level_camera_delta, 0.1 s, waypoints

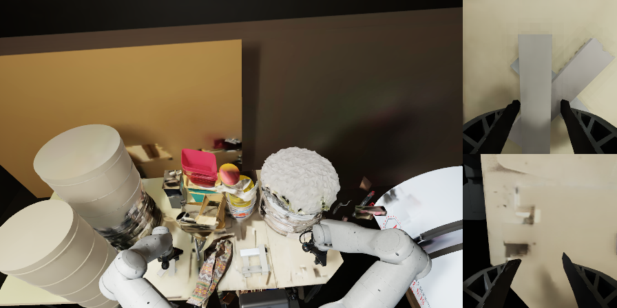R 361 1175 436, 0 100 0, -8 0 100, 50. L -352 1230 445, -3 100 2, -99 -2 -12, 47. Camera 1275, -2 71 70, 100 3 0

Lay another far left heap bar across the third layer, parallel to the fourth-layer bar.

R500500501500501500499 L501500501500500500497
